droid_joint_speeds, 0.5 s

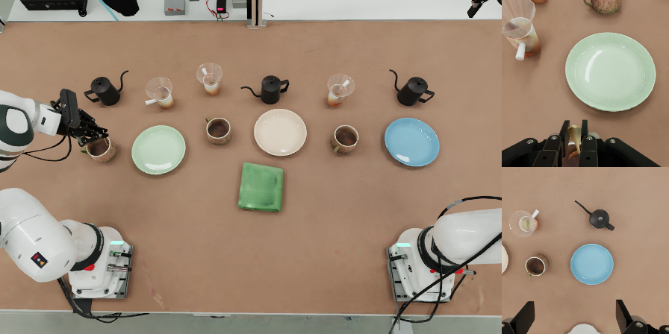R joints 0 -6 -2 -92 1 82 -2, 492 -536 498, -7 1 -100, 1 -100 -1, 89. L joints -42 -34 66 -166 -2 151 93, 366 529 131, 17 -50 -85, -95 -33 0, 17. Camera -92 12 1041, 35 1 -94, 1 -100 -1

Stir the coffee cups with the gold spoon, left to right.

[0.00, 0.00, 0.00, 0.00, 0.00, 0.00, 0.00, 0.00, 0.05, 0.00, 0.06, 0.04, 0.03, -0.07, 0.07, 1.00]
